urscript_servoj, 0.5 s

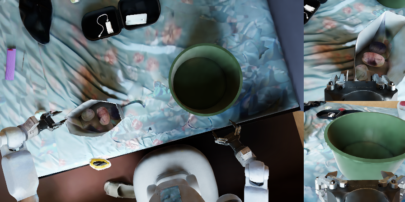R joints -114 76 72 136 19 -33 -38, 290 -335 204, 76 21 -61, 26 -97 0, 103. L joints -37 -24 74 -60 -37 13 76, 550 441 268, 18 -43 -88, -91 -41 2, 46. Camera 445 -63 1488, 5 3 -100, -27 -96 -5
servoj([-1.9826, 1.3284, 1.2533, 2.3660, 0.3273, -0.5796, -0.6613]) # right
rq_move(0) # right
servoj([-0.6486, -0.4135, 1.2986, -1.0486, -0.6532, 0.2202, 1.3183]) # left
rq_move(141) # left

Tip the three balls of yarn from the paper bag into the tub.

servoj([-0.5199, -0.4982, 1.3030, -1.0120, -0.7170, 0.1689, 1.2010]) # left
rq_move(145) # left
